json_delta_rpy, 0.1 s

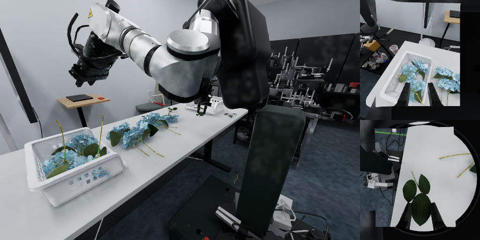R 214 -128 138, -7 35 -93, 98 22 1, 36. L 312 515 388, 73 23 -64, 29 -96 0, 35. Camera -301 685 451, 62 -70 -37, -75 -66 0

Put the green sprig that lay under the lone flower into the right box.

{"right": {"position": {"x": 5.9, "y": -14.6, "z": 2.0}, "rotation": {"roll": 0.1, "pitch": 0.2, "yaw": -6.3}, "grip": 0.00}}
